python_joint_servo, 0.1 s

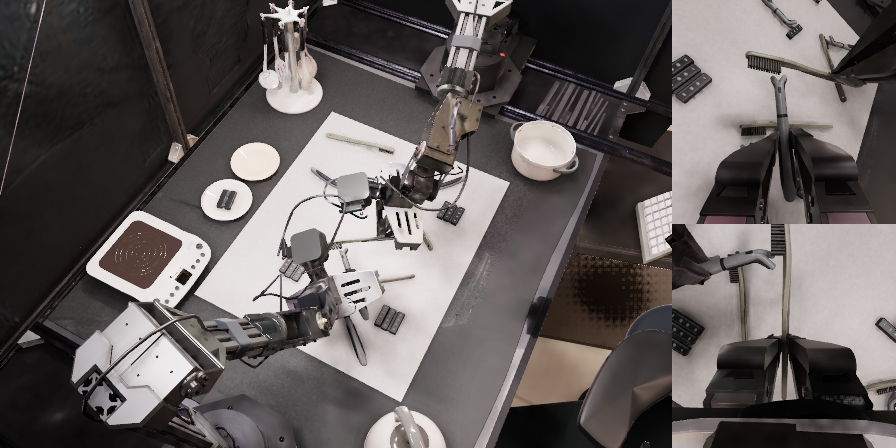R joints 11 30 -13 -20 70 71, -32 38 90, 27 14 -95, 59 -81 5, 3. L joints -14 -9 64 -57 -19 2, -22 131 70, 7 -72 -69, -75 -49 45, 8. Camera -244 589 989, 27 -49 -83, -88 -48 0
right.servo_j([0.195, 0.527, -0.233, -0.342, 1.220, 1.248])
right.gripper.move(0.003)
left.servo_j([-0.249, -0.162, 1.124, -0.986, -0.333, 0.036])
left.gripper.move(0.008)

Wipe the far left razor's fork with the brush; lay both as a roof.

right.servo_j([0.244, 0.485, -0.179, -0.344, 1.224, 1.246])
right.gripper.move(0.000)
left.servo_j([-0.250, -0.163, 1.124, -0.989, -0.331, 0.039])
left.gripper.move(0.000)
